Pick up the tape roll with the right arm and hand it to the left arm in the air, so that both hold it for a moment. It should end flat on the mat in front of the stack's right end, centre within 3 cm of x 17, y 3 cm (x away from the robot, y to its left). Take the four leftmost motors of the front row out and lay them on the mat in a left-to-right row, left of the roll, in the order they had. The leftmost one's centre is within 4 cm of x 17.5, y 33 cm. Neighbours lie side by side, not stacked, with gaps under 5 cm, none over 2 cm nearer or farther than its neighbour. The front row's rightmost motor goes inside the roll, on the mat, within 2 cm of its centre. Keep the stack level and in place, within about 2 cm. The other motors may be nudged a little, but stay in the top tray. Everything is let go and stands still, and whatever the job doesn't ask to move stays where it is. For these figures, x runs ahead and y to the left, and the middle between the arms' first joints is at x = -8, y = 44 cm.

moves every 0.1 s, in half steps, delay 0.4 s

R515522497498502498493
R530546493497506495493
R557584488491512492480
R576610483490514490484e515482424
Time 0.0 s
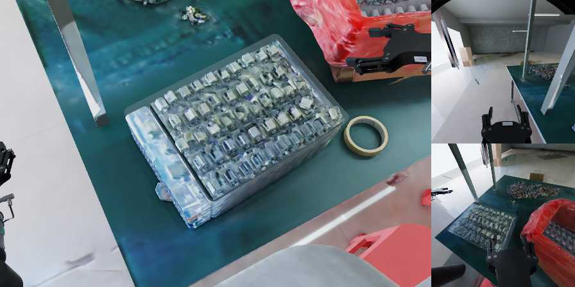C564 R561644364435558549561501579070e616649264 L393676329463527589593502538070e455670199

R583624478488516490478e518476422
R588632473486516487486
R584630474488514490492
R581626476487514492500
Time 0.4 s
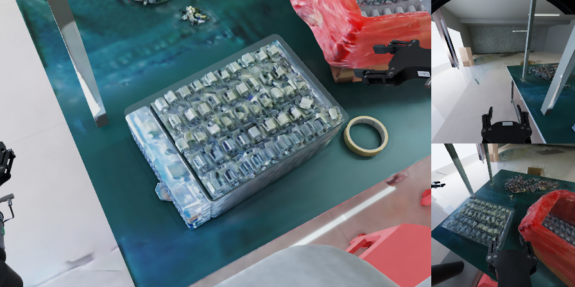C564 R568655362440561551565500576054e616650258 L393676329463527589593502538070e455670199

R576628481487514492500e498494475
R570628486489512492500e498500487
R530602501493506495500
R495572517
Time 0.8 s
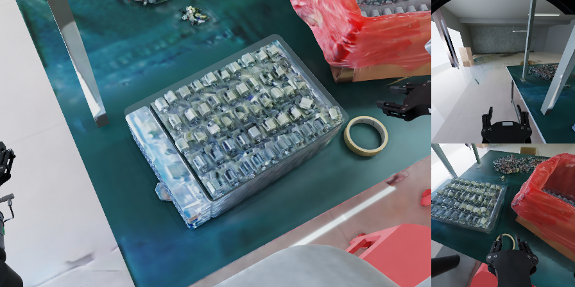C564 R586680359450569552572499569037e617647245 L393676329463527589593502538070e455670199

R485532518
R495508507
hold
hold
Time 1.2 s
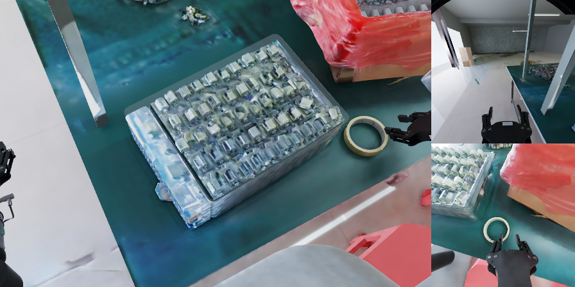C564 R596702358458575551577499564037e616648243 L393676329463527589593502538070e455670199

hold
R494512511 L525496494498506500500
R486524520 L553490489496514499500
R480530521500500502494 L595482480492524499492
R482530521500500502494 L625478473488530498492
R490518512500500500466 L639474470488534498490
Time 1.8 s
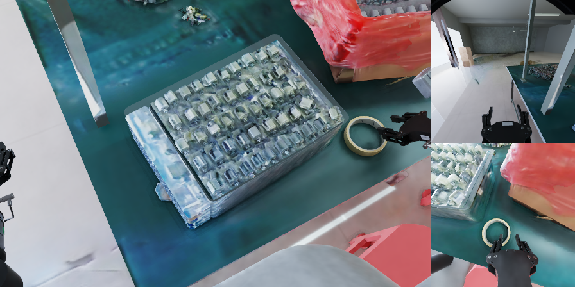C564 R594705360457574551577499564037e615650246 L394675328464528589593502537070e455669198

R495504505500500500468 L639472470490536500494
R500500500500500500482 L639476470490536500491
R500500500500500500495 L641478472488536498493
R498478500500500500495 L643484474488536498491
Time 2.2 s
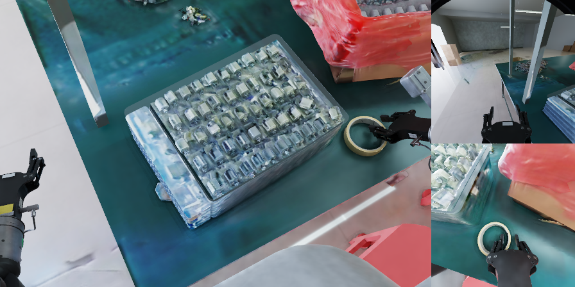C564 R591711363457574551577500564025e613652249 L414672324480534592598502520063e455668190

R498454500500500500495 L644484477490536498494
R505422472500482500495 L646492479490536500493
R510404443498466498495 L643494484491536503500
R482426428499464494495 L644500487493538505500
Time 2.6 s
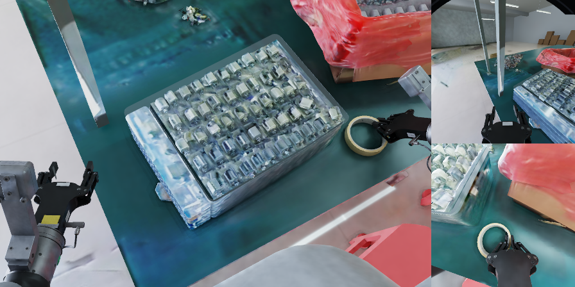C564 R591710363457574551577500564007e614651249 L446667318507543590600502491051e452666184

R443452421499466494495 L644502489493540507500
R406472423496472497495e520462465 L644508491493540507500
R392480432498478500495e515468472 L643512497495538507500
R386486431496478497495 L645516497493538505500
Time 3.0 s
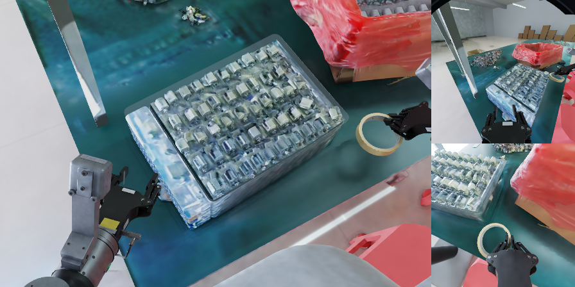C564 R590695356450575544566500575006e619645247 L473666314527549583595501469045e449666186

R385484435498480500495 L645516497493538505500
R409486452500484500495 L642518499493538507495
R437490465498490500495 L645518497493538507495
R471496483 L640516498495538505500
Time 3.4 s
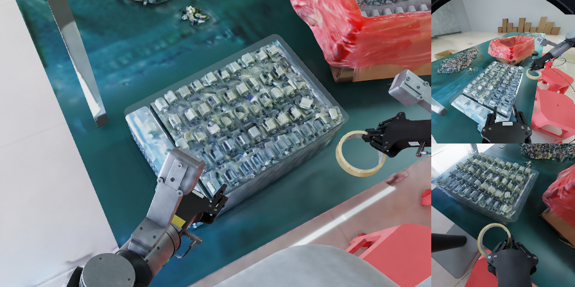C564 R569688341444576532550500587006e622639241 L506670312548556568581502441045e447667200

R489498494 L641518496495538505500e526480606
L608514499495528505500e523478587
L575510501497520506500
Re506490501 L536504502500510502500
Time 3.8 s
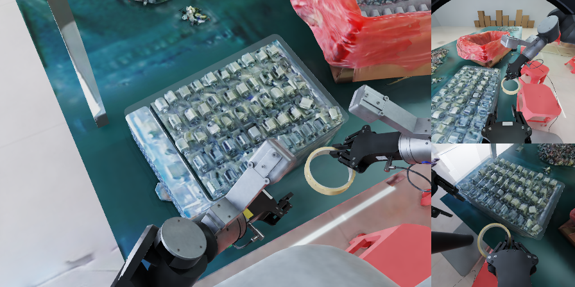C564 R556686334442577527543500590006e622638240 L531673311560560552565501424041e450667216

Re506490501 L512500500
R499500496
hold
hold
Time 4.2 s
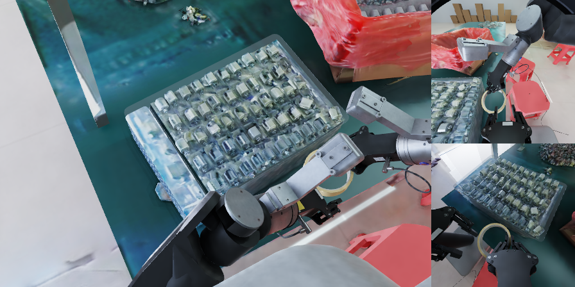C564 R555686334442577527543500590006e622638240 L551676311567564538550500413041e454664231

hold
hold
hold
hold
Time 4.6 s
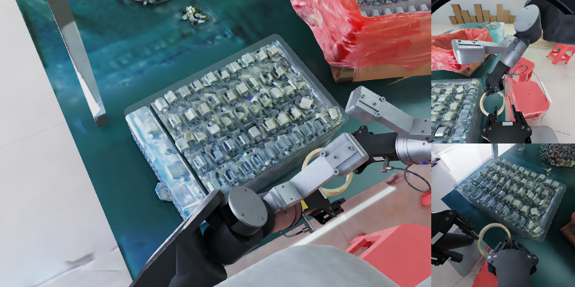C564 R555686333442577527543500590006e623638241 L552676311567564538549500413041e455664232

L515510509
L529520517500500500495
L537530521500500502491
L537536521500500502492
L528536515500500500491
L519534509498500500494e502496511
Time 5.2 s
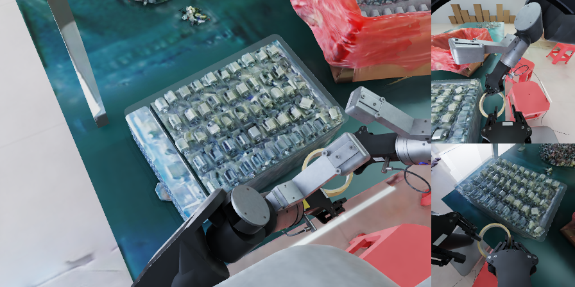C564 R555686333442577527543500590006e623637241 L554678312567564538549500413040e456664233

L510522504498500500470e494494511
L501506504502500502473
L500500500502500500486
L502500498500500500490
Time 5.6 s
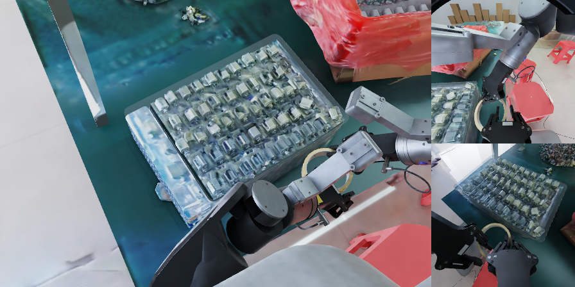C564 R555686333442577527543500590006e623637241 L560684315567564538549500413029e461663235

L502498498500500500490
L500500498500500500490
hold
hold
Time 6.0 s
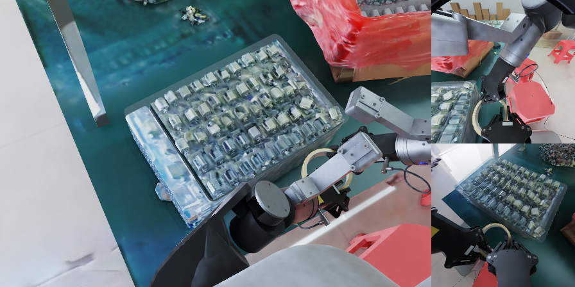C564 R555686333442577527542500591006e623637241 L560686316567564538549500413011e460663236

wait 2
R502502500500500500531
R502500500500500500531
R502500500500500500523 L500518500
R500500500500500500506 L500540502e487498502
R503514496500506500500 L498578500e485500493
R505526497500514500500 L494602501
R506548489500524502500 L492594499
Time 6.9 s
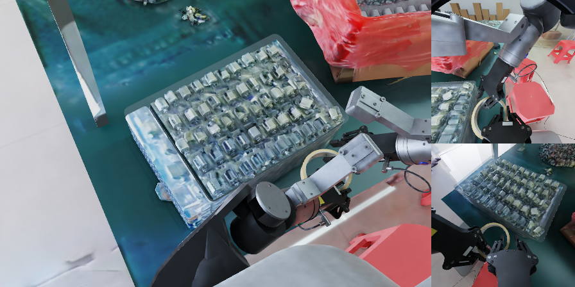C564 R555686333442577527543500590033e623637240 L561686316567564538549500413010e460663236

R508562487500532502500 L494574497
R505554483497528504500 L496552501
R500536486497520504500 L496544501
R497516493498510502500 L498524502
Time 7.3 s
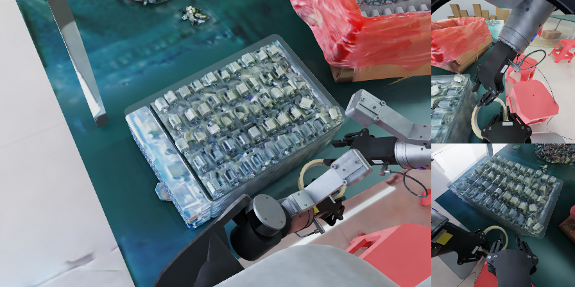C564 R557690334445577533550499587036e621639237 L562701315568563538549500413010e459663234

R495504495 L498510502
R494498501
R496498499
R496498499
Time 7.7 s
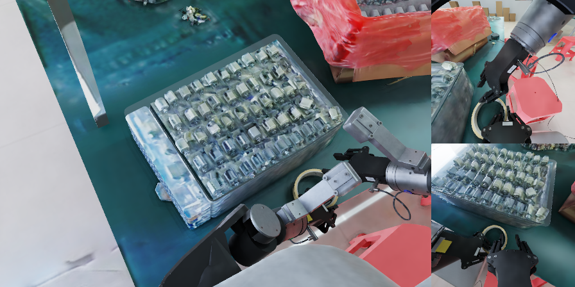C564 R559699332451577541564500577036e614642228 L561711315567564538549500413010e459664233

R496498499
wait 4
L500498500500500500526
L500498500500500500526
R496516497 L489478494500500500519
R495532495 L478458488
R497544495 L445434478
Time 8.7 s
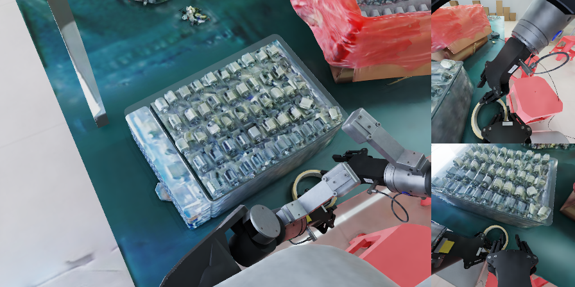C564 R558700332451577541565500576036e614642228 L561711315567564538549500413012e459664233

R498544498 L418418469
R500540498500500500494 L400414468
R502536498500500500494 L394418469
R502522498498502500466 L386424476
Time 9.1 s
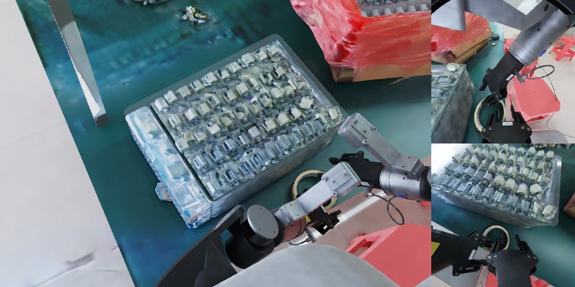C564 R557703332451576542564500577036e613643227 L558705313567564537549500413033e455664231

R502510500498502500469 L383428482
R502504500500500500483 L375436496504480499500
R504502501500500500492 L371444508509462495500
R511478504500500498492 L372458512508454491500e473494398
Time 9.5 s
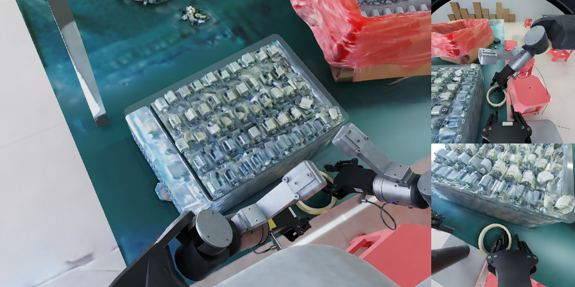C564 R557710331451576542564500577025e612644228 L539689306568564537549499413033e439661224

R521456510498500498492 L371468520508450491500e486494404
R562462539 L368472525509450494500
R604482567 L372474524508450491500
R608506568 L368480522508450491500
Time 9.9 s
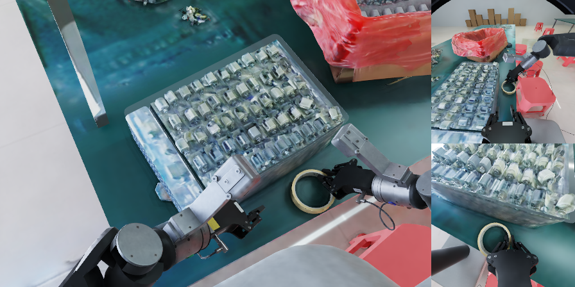C564 R557710331451576542564500577009e612645228 L514675307561560552563502423033e428657210

R583514557 L367486517508450491500
R545528530 L366496511509454495500
R522536516 L367502507509456497500
R505524505 L364512500508458499500
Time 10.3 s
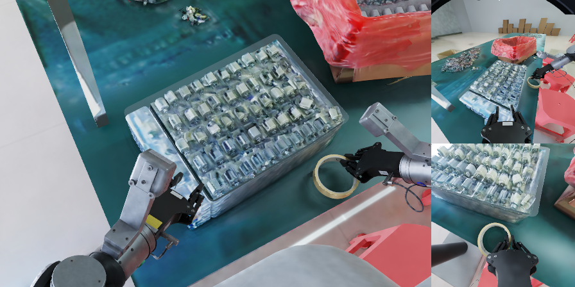C564 R570705339451577541564500577009e616643233 L486669313541552575587502451033e428657193

R502506502 L365516497509458497500
L365520495508458499500
L368518497508458499500
L399514496506468499500
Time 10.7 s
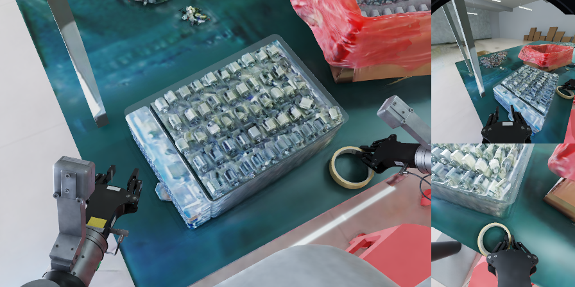C564 R579710345451577541564500577009e618643239 L458667316515544588599502483033e433658182

L429510498504478499500
L466506498502490498500
L490504498
hold
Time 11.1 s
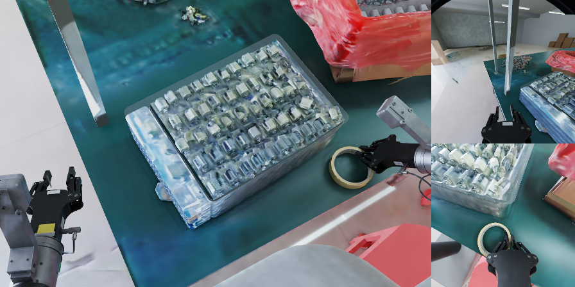C564 R579711345451577541564500577009e618644239 L432669316488538592599501513033e438658176

hold
hold
hold
R502500500500500500519
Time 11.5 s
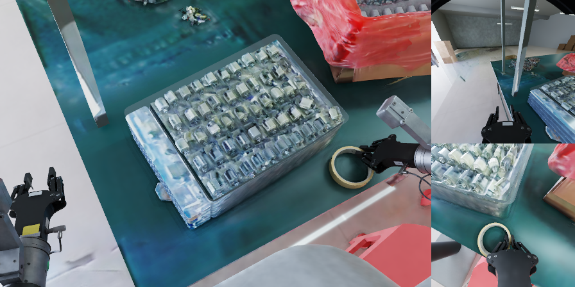C564 R579711345451577541564500577009e618644239 L425670316482537591598501520033e439659176

R502500500500500500519
R500476498500500500514
R499450496
R467426470506488511500
R437416444510476522500
R420432423511468528500
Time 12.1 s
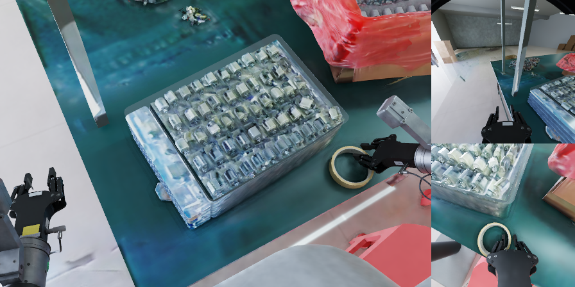C564 R579710345451577541564500577025e618643239 L425670316482537591598500519033e439659176

R411446415513464531500
R406452412511464532500
R402452412510464534500
R399450417512464535500e506484489
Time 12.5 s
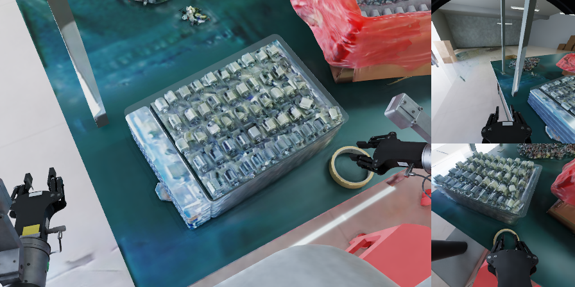C564 R567694336435567537551502586026e618640232 L425670316482537591598500519033e439659176

R396450423512462535500e517482507
R389452438524456525500
R380446455537452521500
R372440479550450515500e520528595
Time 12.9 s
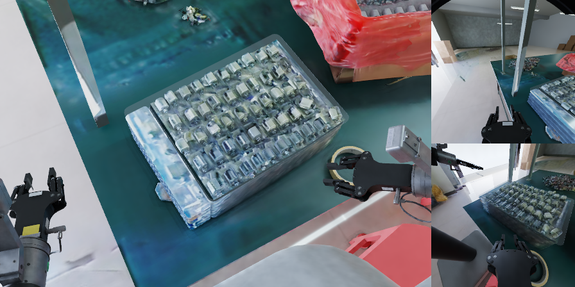C564 R550684320415548524529503596026e616639227 L425670316482537591598500519033e439659176

R370442498557450510500e522528630
R371446506562448507500
R374448514566448507500
R414474517562446495500
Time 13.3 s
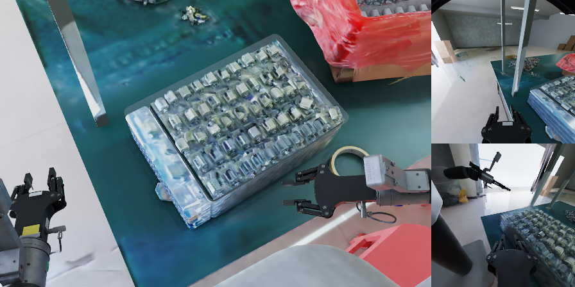C564 R523673309404529500494480598026e618642239 L425670316482537591598500519033e439659176

R450496518559444478500e484474672
R476506518555446463500e484442670
R493508515557446455500
R495506515557446455500
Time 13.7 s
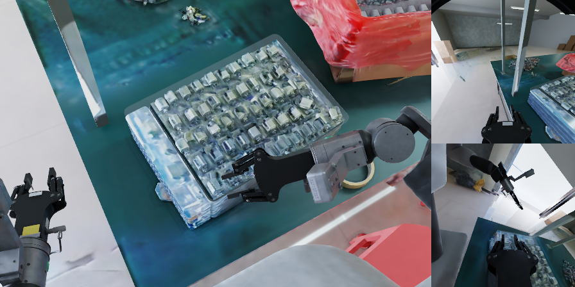C564 R502667309407531479465445576026e617647264 L425670316482537591598500519033e439659176

R491502517554446457500e436424635
R487500516554446459500e437374639
R504510525559446452500e424338633
R509516528566440447500e398320620
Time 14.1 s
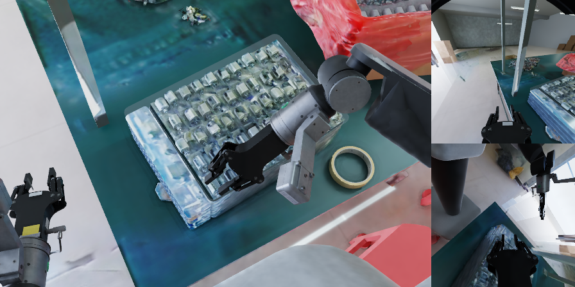C564 R499671310434566464425441529026e611639295 L425670316482537591598500519033e439659176

R515520533572436439500e366296604
R514516535566444447500e367314576
R519512542559452453500e378338548
R514498537537472474500e426398519
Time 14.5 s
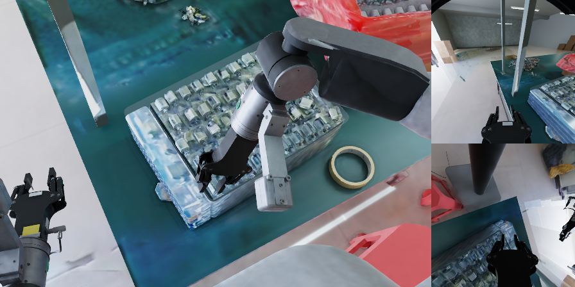C564 R498674310465589470409460486026e597623317 L425670316482537591598500519033e439659176

R500490520513492494500
R497496506
hold
hold
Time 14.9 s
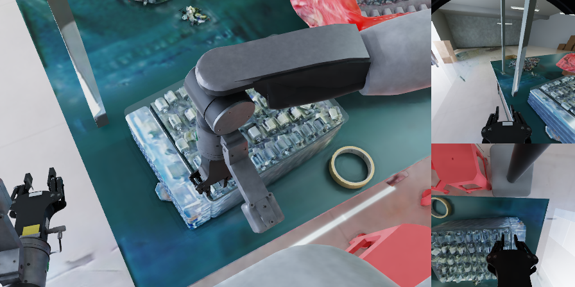C564 R500678313498600496413497450026e579598329 L425670316482537591598500519033e439659176

hold
R498512502
R495524503500502500500
R500532500e486488502
R502534498e484480501
R503522505
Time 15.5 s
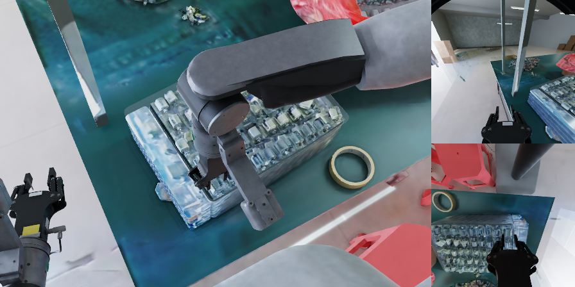C564 R500677315499600500414499449026e576594329 L425670316482537591598500519033e439659176

R502516502
R500510500500500498485
R500506498500500498485e484466497
R500504498500500500490e486464498
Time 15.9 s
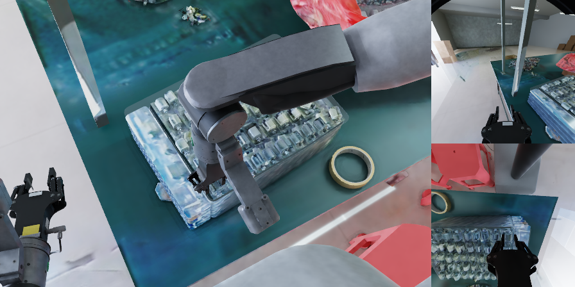C564 R500683315499600499414499450026e574593329 L425670316482537591598500519033e439659176

R500502500500500500493
R500478498500500500493
R503456496500500500493
R524458457
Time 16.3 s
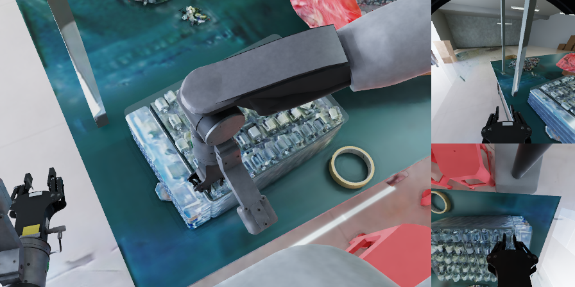C564 R499685316500600500414500450018e573590329 L425670316482537591598500519033e439659176

R547474419e531464487
R547536419e507488497
R535586449
R526618466
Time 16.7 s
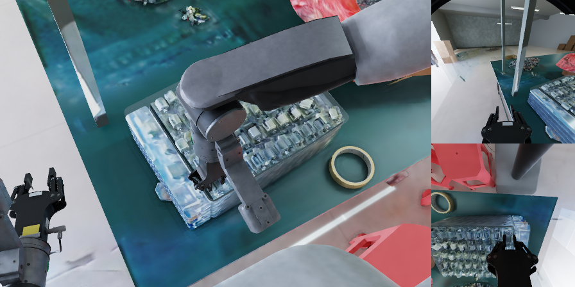C564 R501680314500600500413500450018e573586329 L425670316482537591598500519033e439659176

R516630478
R510608490
R510580490
R503556494
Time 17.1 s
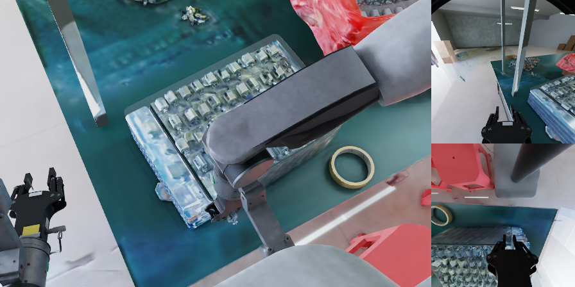C564 R507689302498600502414499450018e574586329 L425670316482537591598500519033e439659176

R505544495e498542500
R503524496e506532499
R503510492
hold
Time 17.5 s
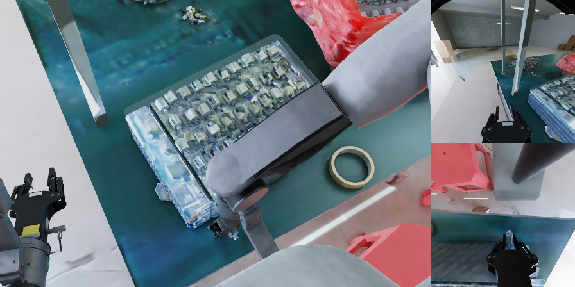C564 R508708301499600500414499449018e568597330 L425670316482537591598500519033e439659176

hold
hold
R502500500500502500514
R502500500500502500509
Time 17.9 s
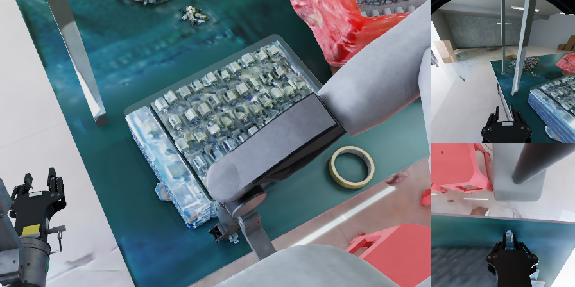C564 R508713300500600500414500449018e567601330 L425670316482537591598500519033e439659176

R502478500500500500505
R502454500
R498412502
R497384504
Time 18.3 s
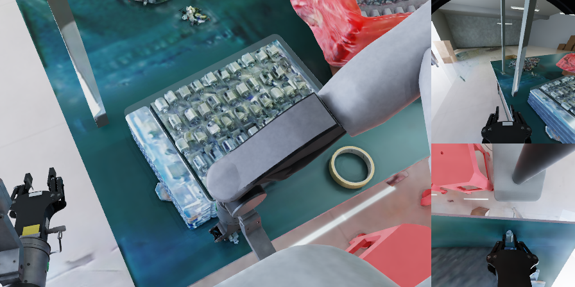C564 R508713300499600500414500450024e568601330 L425670316482537591598500519033e439659176

R493370519
R492370531
R485408573503498505500
R481448608503496505500
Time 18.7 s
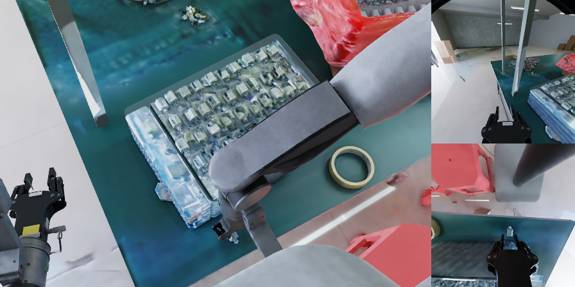C564 R510701300501600499413500450027e572596330 L425670316482537591598500519033e439659176

R489480598e507474493
R491494572502500500500e495474495
R498498536
R498498512
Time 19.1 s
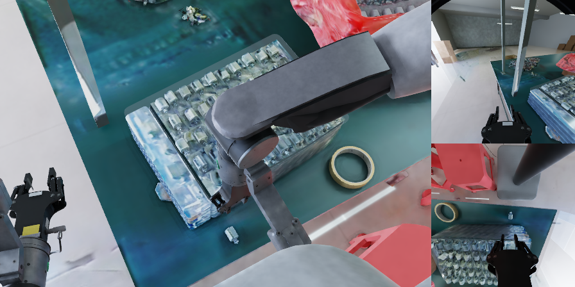C564 R509680309500600499415500447027e580585327 L425670316482537591598500519033e439659176

hold
hold
hold
hold
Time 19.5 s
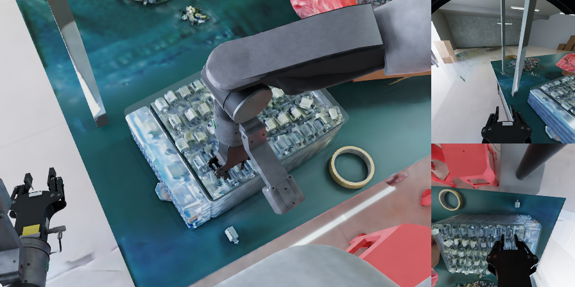C564 R508679321500600500415500447027e580582327 L425670316482537591598500519033e439659176

R496508499
R496520497500496500500
R501530496
R502534498e485498503
R502528498e486494502
R502518502
R500510502500500500483
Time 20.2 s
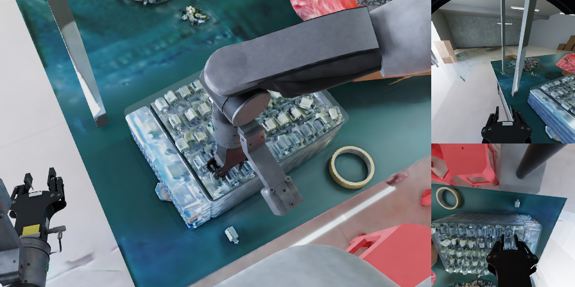C564 R507681321499600500416500446027e579583327 L425670316482537591598500519033e439659176

R500506500500500500483
R502502500500500500490
R502502498500500500493
R502480498500500500493
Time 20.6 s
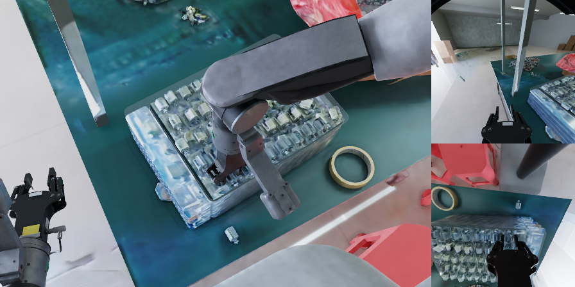C564 R507686321500600500416500445024e577583327 L425670316482537591598500519033e439659176

R503456496500500500493
R523456461500504500490
R546470423502508502490
R550530422500506502490
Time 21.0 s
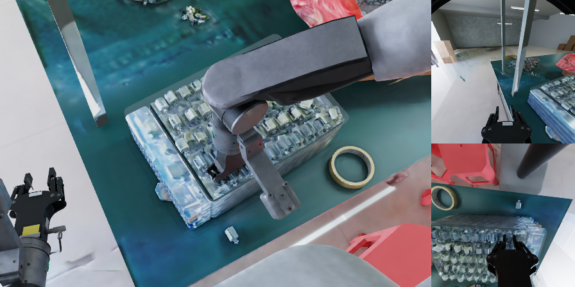C564 R507686320500600500416500445018e578582327 L425670316482537591598500519033e439659176

R539580440498504500490
R527614462496504497490
R514626478
R510604490e479578515
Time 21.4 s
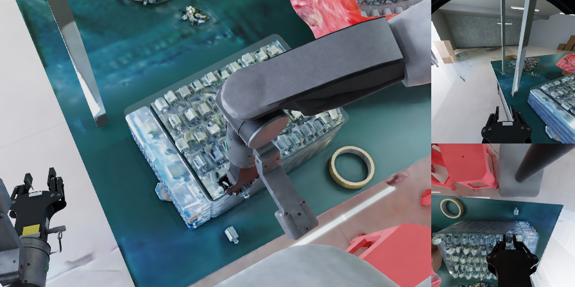C564 R513681311499600501414500448018e583581326 L425670316482537591598500519033e439659176

R510578490e493572507
R504554490
R503542494
R500522498
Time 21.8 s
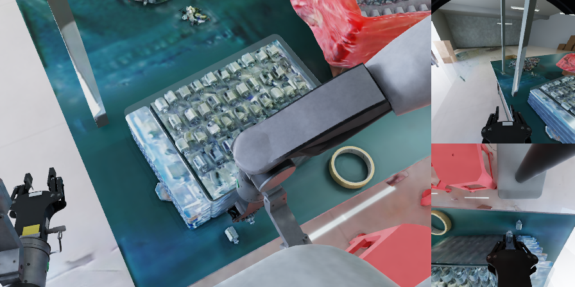C564 R516702306498600502414499450018e580590328 L425670316482537591598500519033e439659176

R502508498e504516499
Re506512499
hold
hold
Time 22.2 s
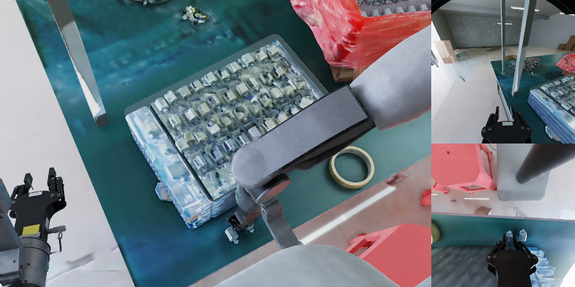C564 R517712305499600500413499450018e578599329 L425670316482537591598500519033e439659176

hold
R502500502500500500514
R500500500500500500510
R500478500500500500506
